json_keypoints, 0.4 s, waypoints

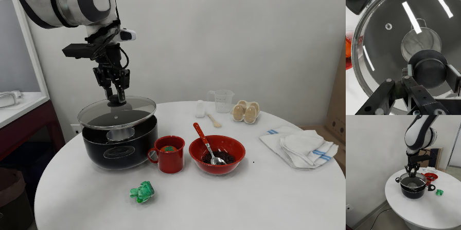R 604 136 198, 0 0 -100, 6 100 0, 45. Camera 133 -361 429, 77 48 -42, 50 -86 -6
{"arm": {"points": [604.6, 135.9, 318.0, 602.0, 103.1, 198.1, 606.1, 168.2, 197.9]}}

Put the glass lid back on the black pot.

{"arm": {"points": [601.3, 134.7, 302.5, 600.1, 121.8, 182.6, 601.7, 147.0, 182.5]}}
